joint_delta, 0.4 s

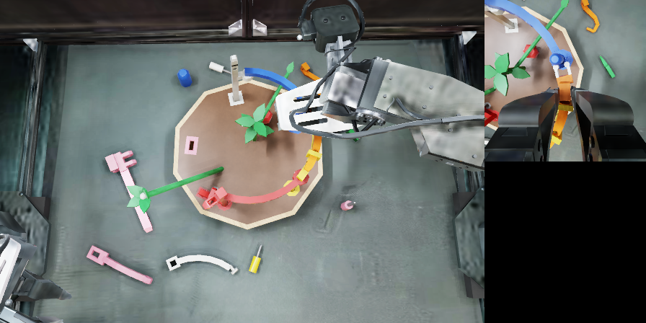R joints -22 4 5 -12 72 63, 188 -102 190, 26 6 -96, 15 -99 -2, 10. L joints -18 -44 46 -3 59 4, -76 248 212, -20 -46 -87, 93 -37 -1, 24. Camera 2 5 718, 22 1 -98, -1 -100 -1

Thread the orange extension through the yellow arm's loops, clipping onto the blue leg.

R494501496500497473490 L500500500500500500501
